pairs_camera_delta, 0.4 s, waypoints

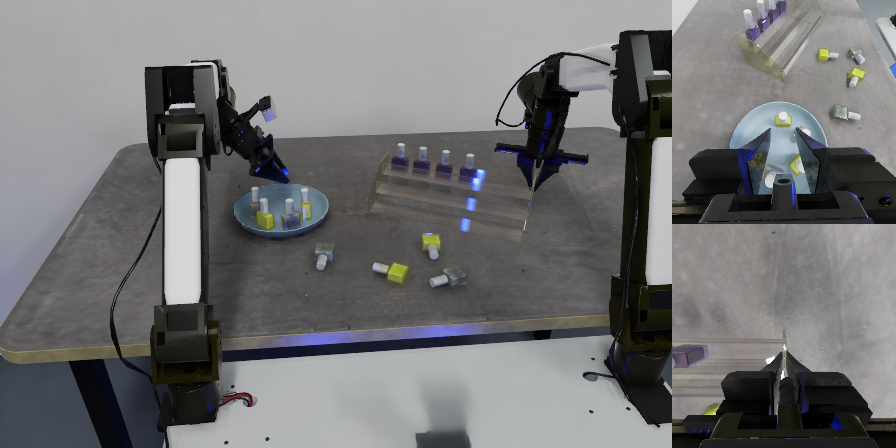R 393 -76 1055, 7 74 67, 93 20 -32, 4. L -104 -97 1048, 67 58 47, 12 53 -84, 33. Camera 581, -1 -85 -53

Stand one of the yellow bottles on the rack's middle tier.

R: position x=+0 y=+0 z=+0 rotation rx=+0.1 ry=+0.0 rz=-0.1 grip=-4 | L: position x=+37 y=+32 z=+26 rotation rx=+0.1 ry=+0.0 rz=+0.0 grip=-6
